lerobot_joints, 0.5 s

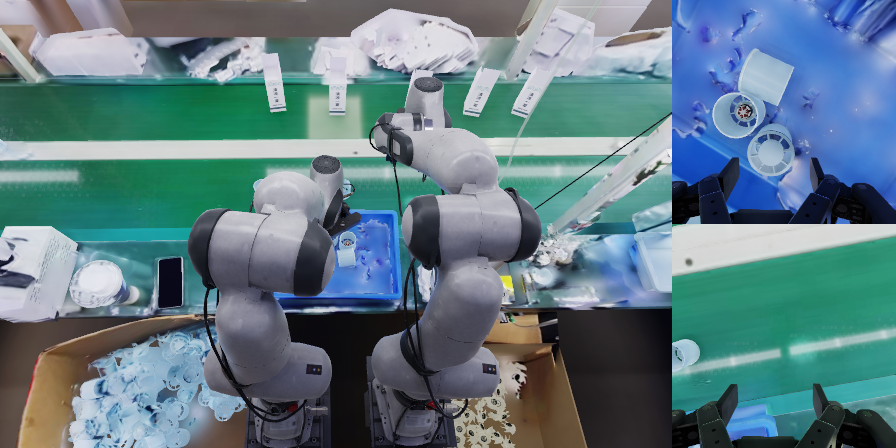R joints -7 19 4 -110 -4 129 9, 623 -208 198, 2 -3 -100, -17 -98 3, 76. L joints -5 9 -10 -143 2 151 131, 453 45 97, -2 -1 -100, -52 85 0, 72. Camera -107 46 1220, 46 -2 -89, -2 -100 1
{"right_j1.pos": -7.2, "right_j2.pos": 18.8, "right_j3.pos": 4.5, "right_j4.pos": -109.7, "right_j5.pos": -4.2, "right_j6.pos": 129.3, "right_j7.pos": 8.9, "right_grip.pos": 86, "left_j1.pos": -4.7, "left_j2.pos": 9.3, "left_j3.pos": -10.4, "left_j4.pos": -142.9, "left_j5.pos": 2.1, "left_j6.pos": 151.4, "left_j7.pos": 131.5, "left_grip.pos": 81}

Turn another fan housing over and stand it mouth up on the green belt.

{"right_j1.pos": -7.2, "right_j2.pos": 18.3, "right_j3.pos": 4.4, "right_j4.pos": -110.3, "right_j5.pos": -4.5, "right_j6.pos": 129.5, "right_j7.pos": 9.3, "right_grip.pos": 86, "left_j1.pos": -4.4, "left_j2.pos": 10.3, "left_j3.pos": -10.9, "left_j4.pos": -141.9, "left_j5.pos": 3.8, "left_j6.pos": 152.0, "left_j7.pos": 130.4, "left_grip.pos": 82}
